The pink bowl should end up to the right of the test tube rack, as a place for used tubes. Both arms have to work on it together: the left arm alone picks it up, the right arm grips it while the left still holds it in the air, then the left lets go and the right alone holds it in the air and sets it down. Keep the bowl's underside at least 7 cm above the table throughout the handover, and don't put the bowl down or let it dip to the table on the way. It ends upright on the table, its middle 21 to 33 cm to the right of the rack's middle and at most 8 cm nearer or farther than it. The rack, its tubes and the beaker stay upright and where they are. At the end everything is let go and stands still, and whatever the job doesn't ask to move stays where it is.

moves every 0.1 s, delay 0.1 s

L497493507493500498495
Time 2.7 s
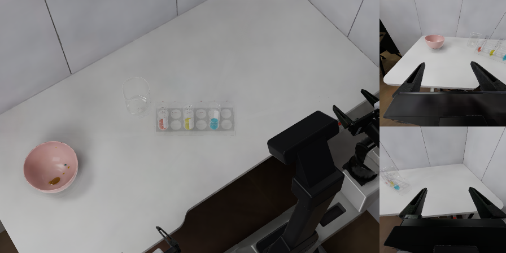C562 R608814439447504585585506552095 L470817341438506578578493562095

L494488513485501495495
L486486521481500492493
L480491527480500490495
L475499530481500489492
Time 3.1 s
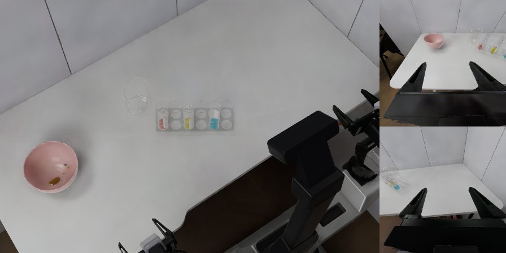C562 R608814439447504585585506552095 L468810346440519578579500561088

L472501530483500489494
L464505524485496489492
L466506525487498489495
L465509524489498489493
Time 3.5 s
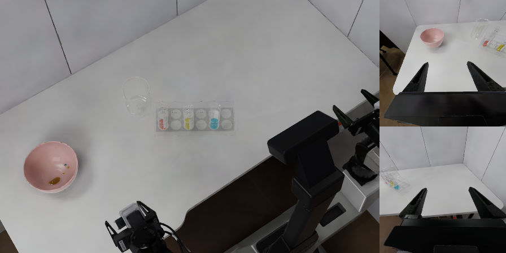C562 R608814439447504585585506552095 L458807356445537574581503559079

L466510524490499489495
L465512522491499490492
L464512521491500490494
L464514518492500489492
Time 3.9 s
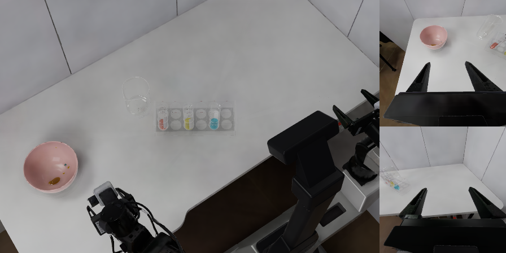C562 R608814439447504585585506552095 L446807365449549571581501558070

L463515517493499489495
L463518515493499490493
L463518515493499490495
L463519513494499490492
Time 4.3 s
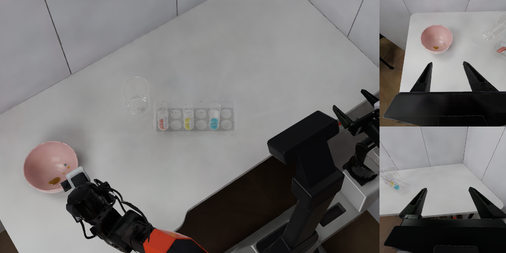C562 R608814439447504585585506552095 L433809371455558568582498557062

L463519512495499490494
L463522509495499489492
L462522508496499489495
L462524506496499490492
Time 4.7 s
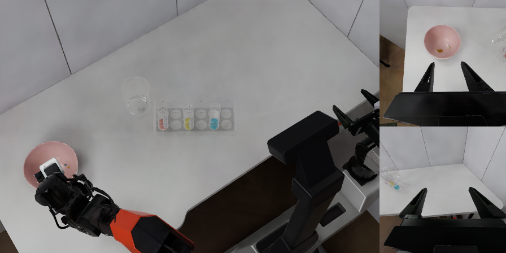C562 R608814439447504585585506552095 L420813376462565565582492556053

L462525505496499490494
L476520502497499492500
L478519500498498493495
L480517500498499493495
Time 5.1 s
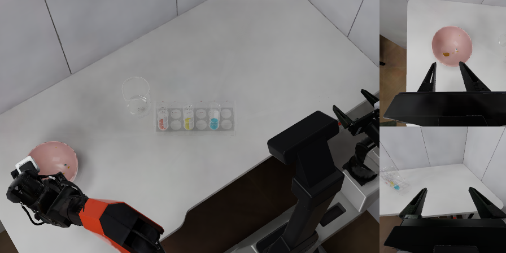C562 R608814439447504585585506552095 L409819378468570563581487556045

L478514500499499494500
L486513499499499495500
L488513498499499495495
L490510498499499495495
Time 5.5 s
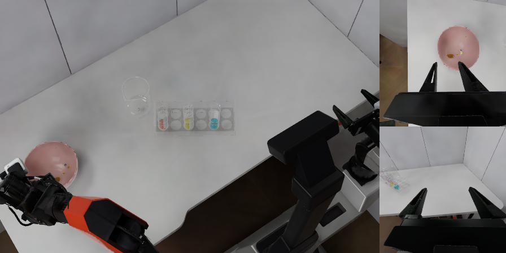C562 R608814439447504585585506552095 L403822378471572563581483556041

L489509498499499496500
L491509497499499497500
L492508497500499497500
L493507498500499497500
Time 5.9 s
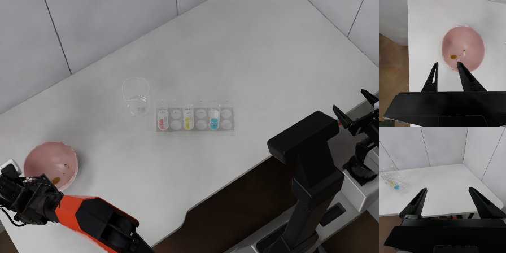C562 R608814439447504585585506552095 L399824378473574562580481557038

L493507498500499497500
L493507498500499497500
L495506497500499497500
L498504497
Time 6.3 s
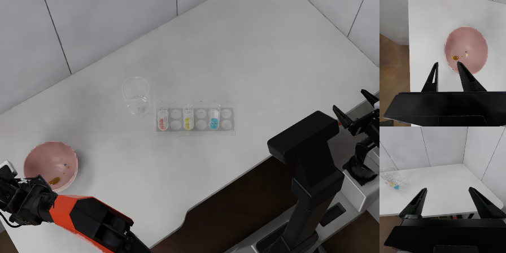C562 R608814439447504585585506552095 L397826378475574562580480557038

L500502497
L500501498
L500501498
L500500498
hold
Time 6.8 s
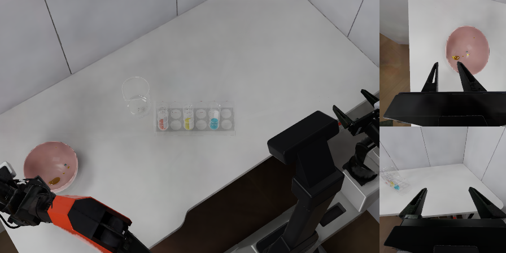C562 R608814439447504585585506552095 L396826378475574562579479557038

hold
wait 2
L498507507
L495515513
L492523520
